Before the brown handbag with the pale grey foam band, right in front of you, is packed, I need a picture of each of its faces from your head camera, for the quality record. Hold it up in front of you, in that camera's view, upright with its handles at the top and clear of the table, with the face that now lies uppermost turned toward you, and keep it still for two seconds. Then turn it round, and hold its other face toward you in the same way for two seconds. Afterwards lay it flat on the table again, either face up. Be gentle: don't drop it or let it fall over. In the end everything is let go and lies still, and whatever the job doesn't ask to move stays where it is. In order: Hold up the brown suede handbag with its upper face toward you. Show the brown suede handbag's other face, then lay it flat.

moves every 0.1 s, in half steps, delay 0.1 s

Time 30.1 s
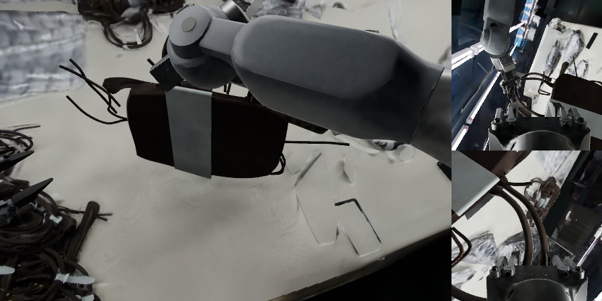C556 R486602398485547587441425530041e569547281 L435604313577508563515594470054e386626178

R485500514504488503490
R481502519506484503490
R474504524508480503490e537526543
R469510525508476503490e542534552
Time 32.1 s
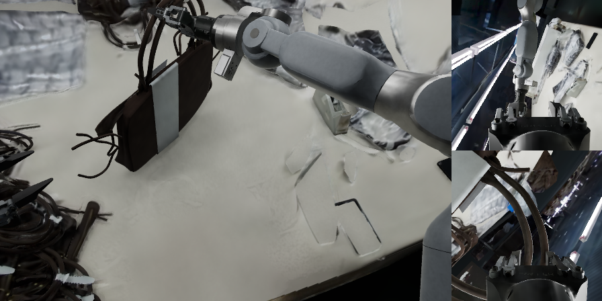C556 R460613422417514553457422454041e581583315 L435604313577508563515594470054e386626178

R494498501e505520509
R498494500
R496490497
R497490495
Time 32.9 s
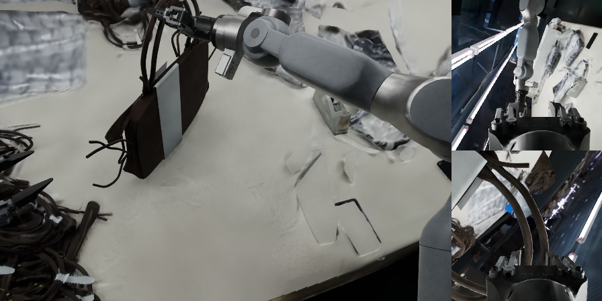C556 R459613422415513552459422453040e582586316 L435604313577508563515594470054e386626178

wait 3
R500504498
R502508498
R502512500
R504514503
R504518503
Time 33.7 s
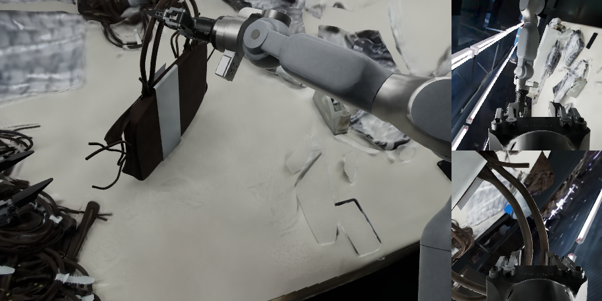C556 R459614421415513551460422453040e583587316 L435604313577508563515594470054e386626178

R504520503e509520508
R504520503e511522508
R505518505
R502516502
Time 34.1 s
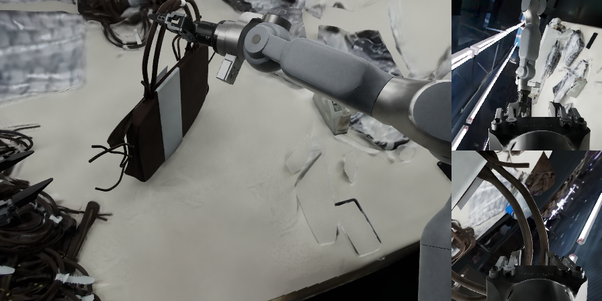C556 R460617421415513551459422453040e584588317 L435604313577508563515594470054e386626178

R502516500
R502520500
R502524500
R502526500
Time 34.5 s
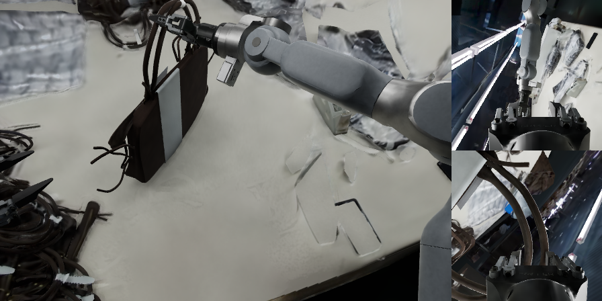C556 R460617421415512552460422452040e584589317 L435604313577508563515594470054e386626178

R500500500500500500490
R500500500
hold
R500504500
R500504500
R509506493
R518506487498504500490
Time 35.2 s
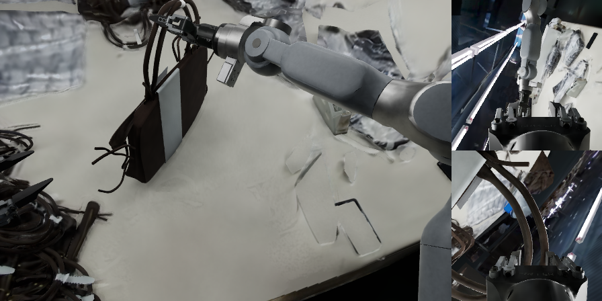C556 R461617420415511552460422453040e587588316 L435604313577508563515594470054e386626178

R534510479498508500490
R542514471498508498490
R557520461496512497490
R567522455496514499490
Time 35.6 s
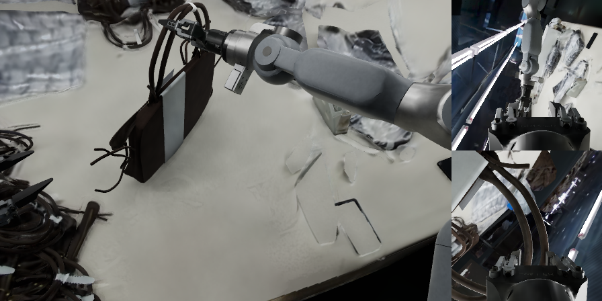C556 R471618415420512558457421457040e597585311 L435604313577508563515594470054e386626178

R579530442494516499490
R586536436492518499490
R589544430492516501490
R591550430492516501490e587512452
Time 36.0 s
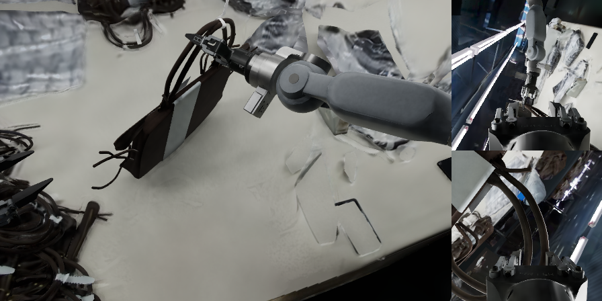C556 R487621405427512567453419464040e611583304 L435604313577508563515594470054e386626178

R591558432490518500490
R587560432487518502490
R585564431487516502490
R586568434487516502490
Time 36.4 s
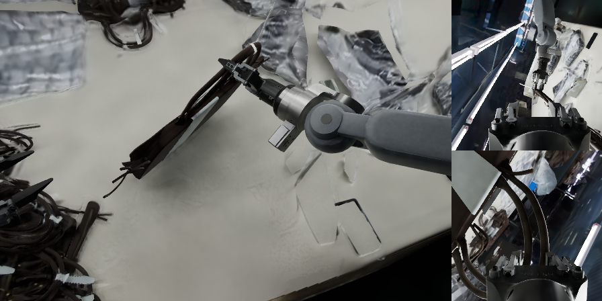C556 R508631391437516576451416477038e628587293 L435604313577508563515594470054e386626178

R582574433485516504490
R580578435485516504490
R578582436485516504490
R577586438485516504490
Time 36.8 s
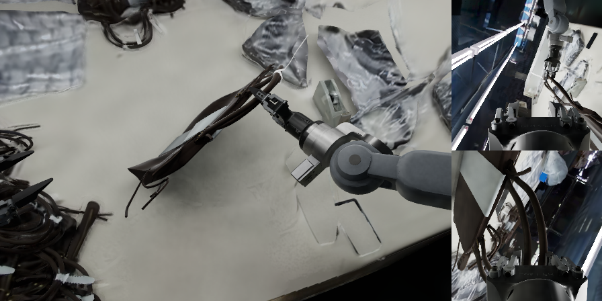C556 R525644380446520582452413490036e640595282 L435604313577508563515594470054e386626178

R573590439483514505490e553562448
R573594441483514505490e552570444
R571598443483514507466
R566600444481514507467
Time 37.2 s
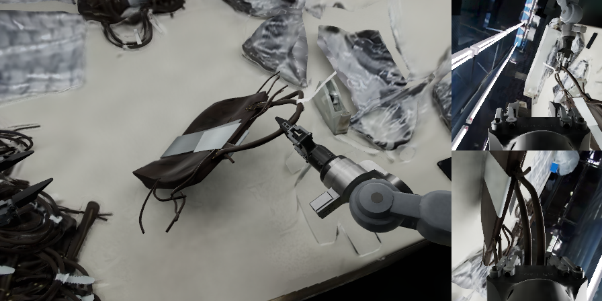C556 R538658371453525585456410501032e649605272 L435604313577508563515594470054e386626178

R562604446481512507468
R558604447481512507470
R555608451480512509471
R551608452480510509473
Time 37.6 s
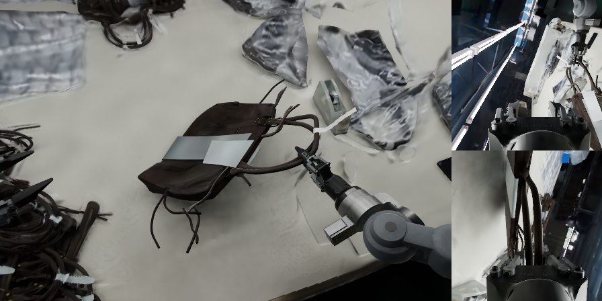C556 R551677362459532586462409516025e655616261 L435604313577508563515594470054e386626178

R549616453480508509475e514540456
R546616455480508509477
R544620457479508506479
R539620460479506506481
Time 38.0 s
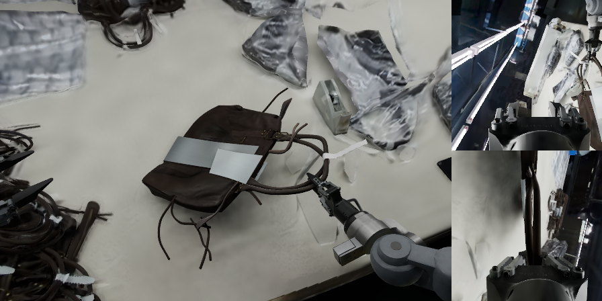C556 R561700355463540584471409530018e656621256 L435604313577508563515594470054e386626178

R533620463479504506482
R530618465479504506483
R522610467481502507484
R520610467479502505484
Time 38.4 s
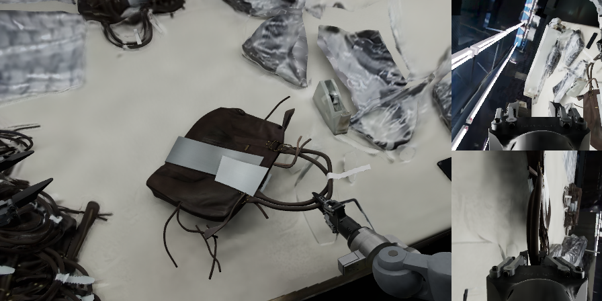C556 R566717351463545581478411540017e655621262 L435604313577508563515594470054e386626178

R515602470481500503483
R513594474483498505490
R509588473483498505490
R508582475483500503481
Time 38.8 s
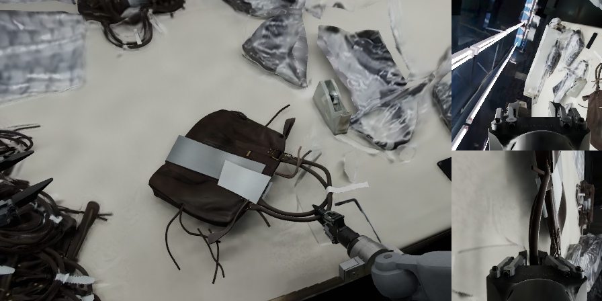C556 R570734349461551577483414549021e651623273 L435604313577508563515594470054e386626178

R506572475486500502480
R504566476487498502478
R502558476487498502478e474506548
R502552478487498502477e471502550
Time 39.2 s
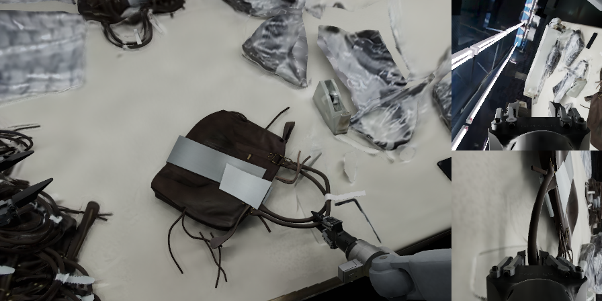C556 R570742348460554575485416552024e648625280 L435604313577508563515594470054e386626178

R502544478490498500490
R501536480492498501490
R500528478492498499490
R499520480494498499490e489498514
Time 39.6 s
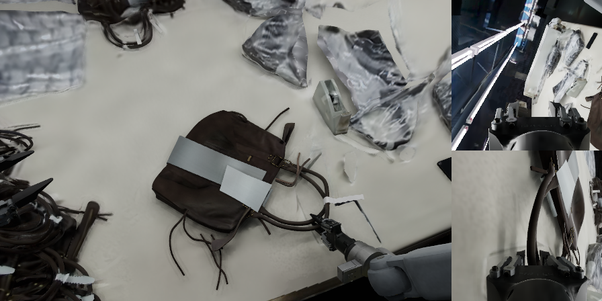C556 R571747348460555573486417554025e644625285 L435604313577508563515594470054e386626178

R499518480494498499490e492498513
R499516480494498499490
R497516479494498499490
R499516480494498499490
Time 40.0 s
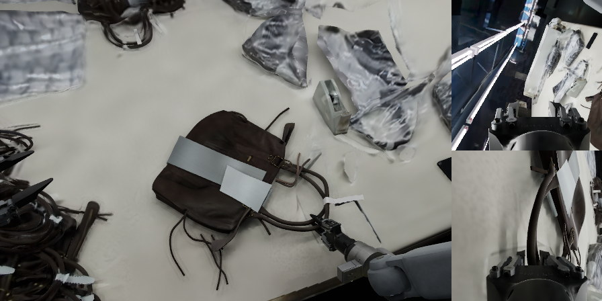C556 R571747348460555573485417554026e644625286 L435604313577508563515594470054e386626178

R499514482
R501512484
R500508490
R499504494
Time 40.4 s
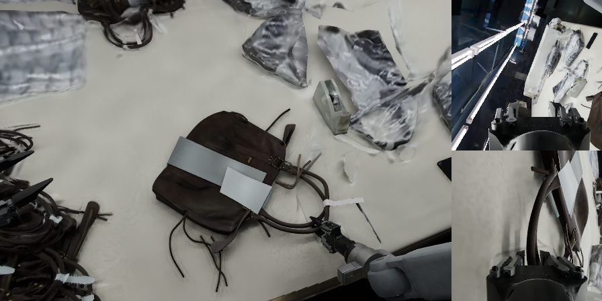C556 R571748346459557572485418556027e643625286 L435604313577508563515594470054e386626178

hold
hold
hold
hold
R505494493500500500529
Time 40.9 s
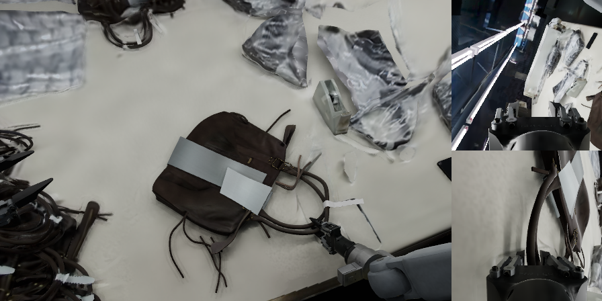C556 R570749345459557571485419556028e644625285 L435604313577508563515594470054e386626178

R509488485500500500529
R513478484502502500525
R520480477500502500510e514478478
R525470470e521470461
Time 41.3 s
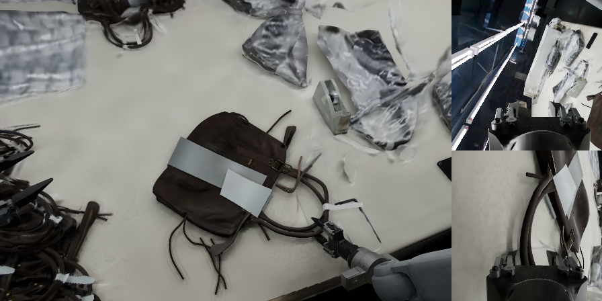C556 R573747340459558571485420557053e647622280 L435604313577508563515594470054e386626178

R523456470
R523438471
R522428475
R512446492506502503500
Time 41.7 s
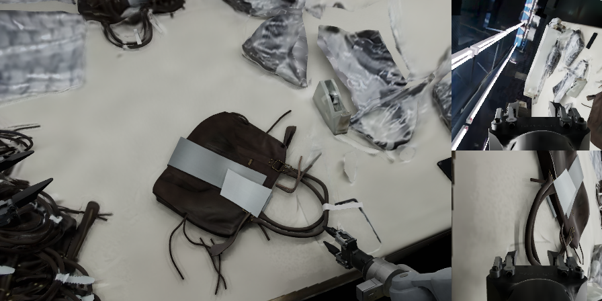C556 R578738331460559570484420558054e651614271 L435604313577508563515594470054e386626178

R506440499
R510428491
R505448497
R499478504
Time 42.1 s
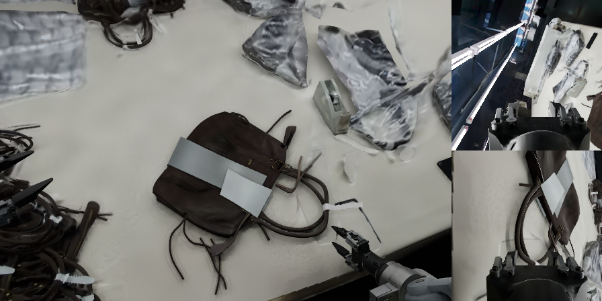C556 R580729328459558570485420558054e650604270 L435604313577508563515594470054e386626178

R498488510
R496488511
R498490512
R498490514
R498492510
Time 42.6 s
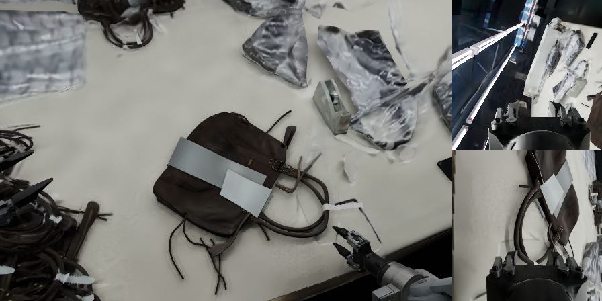C556 R580728329459558571485419557054e649602271 L435604313577508563515594470054e386626178

R499494506
R499498504
hold
hold
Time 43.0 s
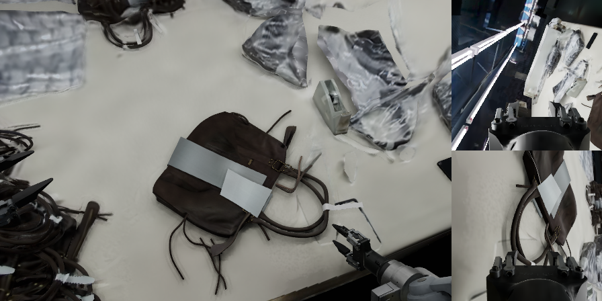C556 R580727330459557571485419556054e649602270 L435604313577508563515594470054e386626178

hold
hold
hold
hold
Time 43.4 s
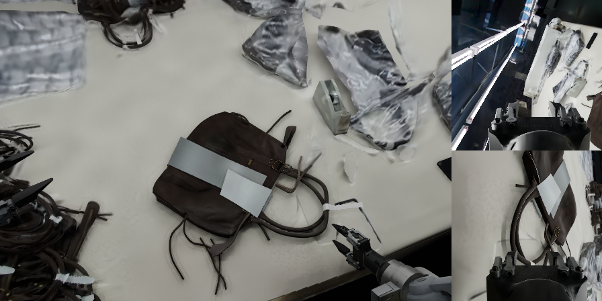C556 R580727330459557571485419556054e649602270 L435604313577508563515594470054e386626178

hold
hold
hold
hold
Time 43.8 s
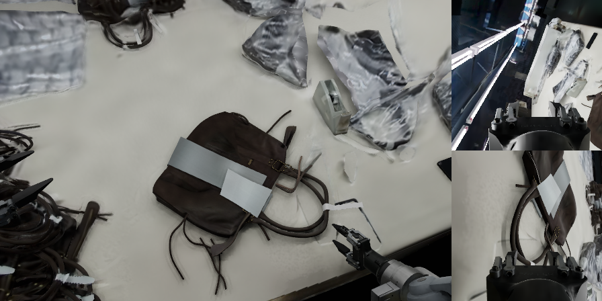C556 R580727329459557571485419556054e649602270 L435604313577508563515594470054e386626178

hold
hold
hold
hold
